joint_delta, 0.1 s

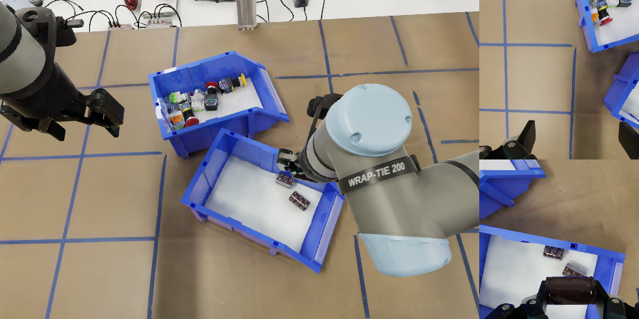R joints 107 -98 122 -126 -91 31, 398 -114 194, 20 4 -98, -25 -97 -9, 52. L joints -88 -78 -100 -88 91 1, 425 258 337, 5 1 -100, 3 -100 0, 88. Camera 176 -7 766, 41 4 -91, -2 -100 -5

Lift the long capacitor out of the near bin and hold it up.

R478465542393607243461 L502500497502475502473
